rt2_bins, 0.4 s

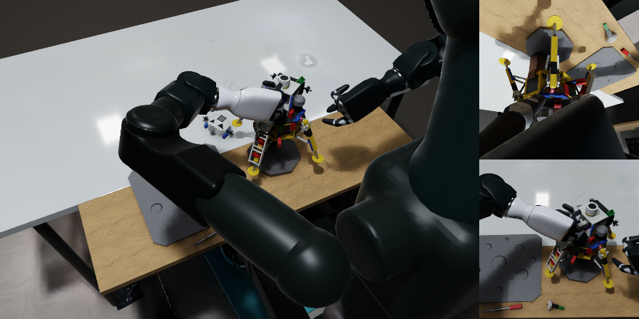R 366 -105 237, 48 45 -75, -64 77 4, 32, tips -29 55 215, -22 102 208, -28 67 143, -46 80 131, -69 89 130. L 460 -25 234, 29 -81 -52, -93 -37 7, 20, tips 8 73 218, 2 114 213, 16 73 153, 34 84 140, 58 94 142. Camera -140 383 901, 56 -28 -78, -45 -89 0

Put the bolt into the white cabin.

0 128 128 128 128 128 128 158 128 128 128 128 128 128 128 128 128 128 128 128 128 128 128 122 139 136 128 128 128 183 128 128 128 128 128 128 128 128 128 128 128 128 128 128 128
